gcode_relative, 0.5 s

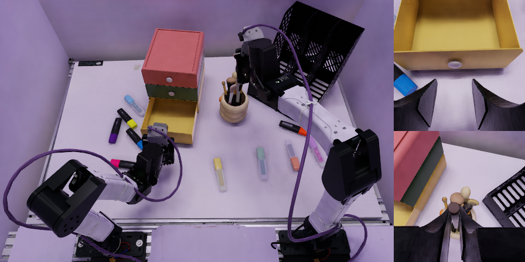R 478 -97 252, 89 26 -39, 27 -96 -2, 10. L 315 155 60, 94 -14 -32, -16 -99 -2, 48. Camera -184 20 942, 53 2 -85, -1 -100 -3

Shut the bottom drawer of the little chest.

T1 G91 G1 X-1.1 Y0.6 Z1.5 A0.2 B0.6 C0.4 S0.0
T2 G91 G1 X0.2 Y-8.3 Z3.4 A-0.2 B0.1 C-1.6 S48.3
